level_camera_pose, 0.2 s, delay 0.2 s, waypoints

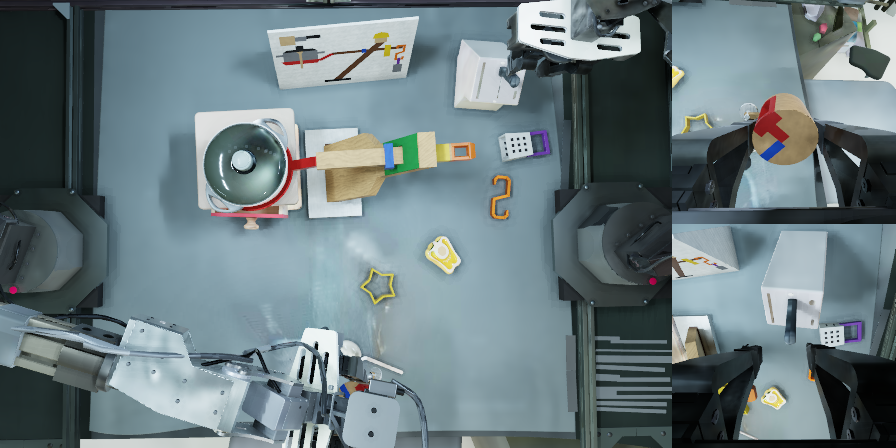R 258 638 233, -18 98 0, 98 18 -3, 35. L 35 610 -187, 58 77 -27, -15 -22 -96, 44. Camera 848, 1 100 5, 100 -1 0
R565659308482598500598518497035 L509653203558577473485478404044

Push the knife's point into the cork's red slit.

R566662310485599501599515501036 L510649204561575473484478404000
